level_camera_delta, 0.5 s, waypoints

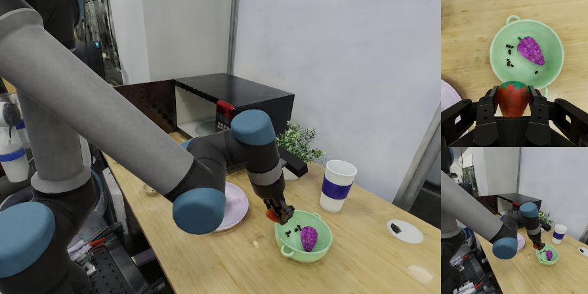R 150 458 477, 31 93 18, 46 1 -89, 38. Camera 589, 1 49 87, 100 -1 0

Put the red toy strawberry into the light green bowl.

R540503496499516500462
